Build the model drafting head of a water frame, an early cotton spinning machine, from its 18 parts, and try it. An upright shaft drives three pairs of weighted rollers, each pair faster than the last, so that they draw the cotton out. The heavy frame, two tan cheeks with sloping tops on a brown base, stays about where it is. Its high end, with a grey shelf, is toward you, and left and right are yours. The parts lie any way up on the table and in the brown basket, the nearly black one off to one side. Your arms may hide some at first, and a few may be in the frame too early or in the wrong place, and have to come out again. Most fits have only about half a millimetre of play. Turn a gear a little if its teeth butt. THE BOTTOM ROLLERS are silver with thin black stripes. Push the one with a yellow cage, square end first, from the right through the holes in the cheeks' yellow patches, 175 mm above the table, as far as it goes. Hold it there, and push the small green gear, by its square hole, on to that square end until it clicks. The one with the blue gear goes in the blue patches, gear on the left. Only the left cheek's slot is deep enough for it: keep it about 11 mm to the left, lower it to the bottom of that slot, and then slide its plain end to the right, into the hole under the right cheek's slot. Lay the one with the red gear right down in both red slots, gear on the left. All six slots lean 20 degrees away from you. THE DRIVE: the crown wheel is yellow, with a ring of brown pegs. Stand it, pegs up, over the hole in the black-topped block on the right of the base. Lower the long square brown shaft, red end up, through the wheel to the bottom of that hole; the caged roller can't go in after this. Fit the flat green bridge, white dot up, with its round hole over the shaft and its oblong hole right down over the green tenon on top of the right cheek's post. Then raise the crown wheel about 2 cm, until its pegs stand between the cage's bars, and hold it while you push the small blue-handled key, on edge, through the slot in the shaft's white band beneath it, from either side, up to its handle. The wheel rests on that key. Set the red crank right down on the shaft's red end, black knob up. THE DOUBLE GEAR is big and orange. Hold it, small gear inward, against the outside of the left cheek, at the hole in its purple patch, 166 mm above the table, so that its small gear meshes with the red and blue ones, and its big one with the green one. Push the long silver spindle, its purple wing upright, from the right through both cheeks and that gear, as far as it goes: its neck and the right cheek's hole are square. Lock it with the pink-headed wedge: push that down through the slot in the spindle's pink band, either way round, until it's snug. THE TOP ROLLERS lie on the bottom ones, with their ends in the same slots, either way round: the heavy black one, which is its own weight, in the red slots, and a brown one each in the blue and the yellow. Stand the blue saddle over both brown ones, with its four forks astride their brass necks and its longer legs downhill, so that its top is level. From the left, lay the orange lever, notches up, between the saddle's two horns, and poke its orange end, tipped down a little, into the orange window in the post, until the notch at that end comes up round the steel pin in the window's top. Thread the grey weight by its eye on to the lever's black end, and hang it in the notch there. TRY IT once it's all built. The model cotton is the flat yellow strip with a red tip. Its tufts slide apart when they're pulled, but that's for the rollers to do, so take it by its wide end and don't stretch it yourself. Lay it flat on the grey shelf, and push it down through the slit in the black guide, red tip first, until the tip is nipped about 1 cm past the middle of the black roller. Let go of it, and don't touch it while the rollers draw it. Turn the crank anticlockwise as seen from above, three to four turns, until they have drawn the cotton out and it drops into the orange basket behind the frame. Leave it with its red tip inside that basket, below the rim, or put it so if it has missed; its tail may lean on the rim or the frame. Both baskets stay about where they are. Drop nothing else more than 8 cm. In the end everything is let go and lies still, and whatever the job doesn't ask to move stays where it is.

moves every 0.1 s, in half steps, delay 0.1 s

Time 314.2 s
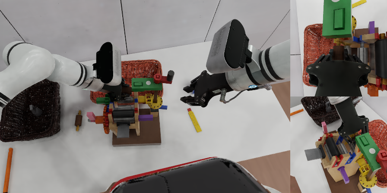C563 R525615310449585517531500595025e603582290 L484644329546585527505527404026e418573262

L495508495
L495508495
L495508495
L495508495
L497506495
L497504495
L497504495
L497504497
L497504497
L497504495
L497504495
L497504497
L497504497
L497504495
L497504495498502508500
L497504493497504512500
